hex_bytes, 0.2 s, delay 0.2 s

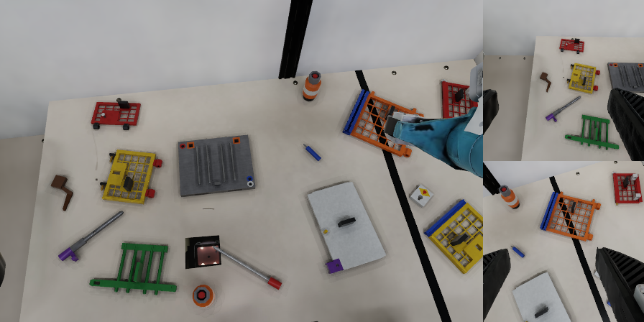R 279 427 246, 8 77 64, 98 5 -17, 82. L -311 347 49, -6 61 79, 99 -4 10, 97. Camera 686, 0 91 42, 100 0 0

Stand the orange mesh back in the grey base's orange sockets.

81C80C8E07BF7E684142B800800800800800800017
